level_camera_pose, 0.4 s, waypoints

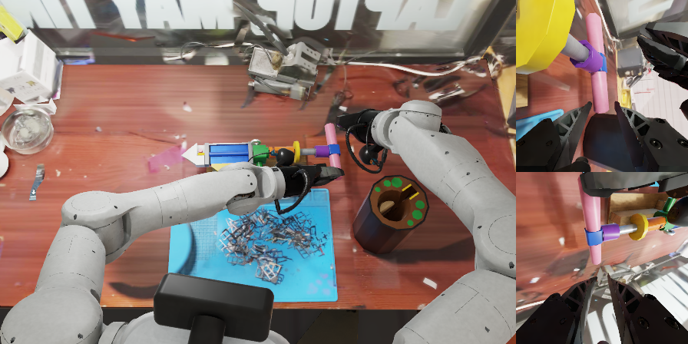R 201 978 572, -37 77 52, -91 -41 -4, 23. L 186 1045 471, 88 38 28, 40 -91 -4, 43. Camera 1121, 0 91 42, 100 0 0
R550744393463577552409459496023 L546761368588538528540409496043

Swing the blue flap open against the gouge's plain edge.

R551744393463577552409459497022 L536757365588538528540409496044
